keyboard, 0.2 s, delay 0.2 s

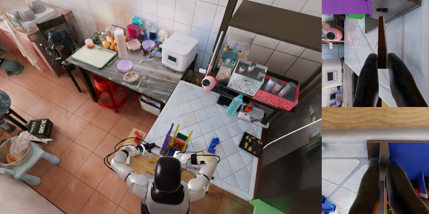R 141 1155 369, 9 97 21, -88 -2 47, 9. L -33 1141 460, 78 46 41, -26 85 -45, 12. Camera 1199, 1 82 57, 100 -2 0

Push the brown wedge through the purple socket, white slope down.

R> x7 L> d3 s1 x12
